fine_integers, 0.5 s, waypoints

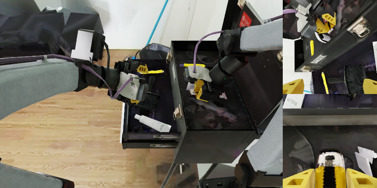R 320 -200 44, 8 40 -91, 99 -10 4, 33. L 286 8 150, 20 -83 -52, -63 30 -71, 65. Camera -79 45 563, 62 -6 -78, -10 -100 0
32024,-19993,4371,-21083,-19258,-4876,3331,28569,841,14960,10278,-23918,14329,6523

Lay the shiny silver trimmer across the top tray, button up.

30767,-21323,2338,-21357,-19323,-3616,2247,28561,842,14953,10293,-23889,14342,6604
